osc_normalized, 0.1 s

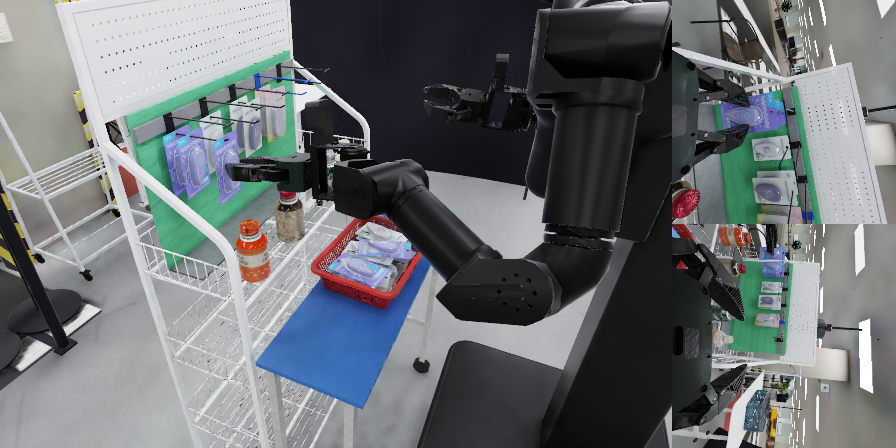R 340 -233 278, 99 15 7, 14 -99 9, 89. L 564 238 245, 99 3 -11, 1 -98 -18, 32. Camera 50 872 618, 36 -76 -54, -91 -42 0

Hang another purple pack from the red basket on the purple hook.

[0.000, 0.000, 0.000, 0.000, 0.000, 0.000, -1.00, 0.022, 0.001, -0.010, 0.000, 0.000, 0.000, 0.59]
